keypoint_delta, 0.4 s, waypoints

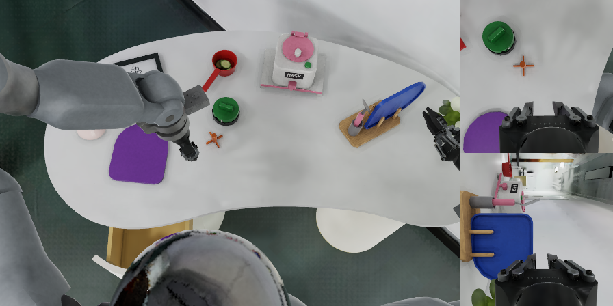R 463 970 508, -49 -1 87, 0 -100 -1, 19. L -93 1052 443, 15 99 5, 47 -2 -88, 35. Camera 1143, 0 92 39, 100 0 0

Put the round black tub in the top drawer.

R500500500500504500500495500 L555490633478500484528499488
